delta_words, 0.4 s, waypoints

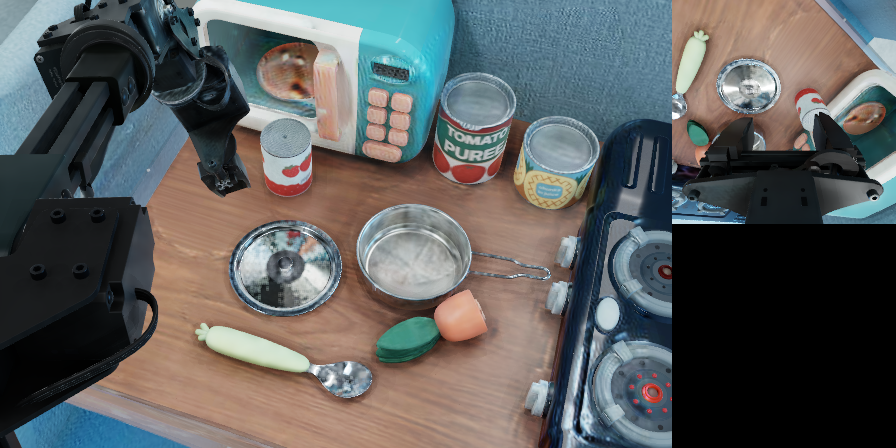R -87 488 408, 19 96 20, -28 -14 95, 52. Camera 627, 0 82 57, 100 0 0

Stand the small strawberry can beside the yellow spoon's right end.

R right 16 down 8 away 64 tipnear 1 ccw 28 tipright 8
